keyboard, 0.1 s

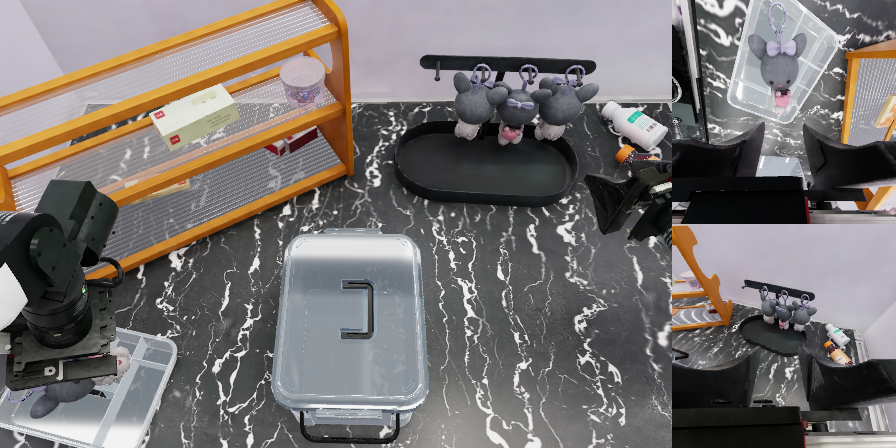R 306 502 400, -29 0 96, 96 0 29, 57. L -309 586 231, -35 93 3, -24 -12 96, 57. Camera 705, -5 83 56, 100 6 0

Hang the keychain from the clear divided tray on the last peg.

L> x1
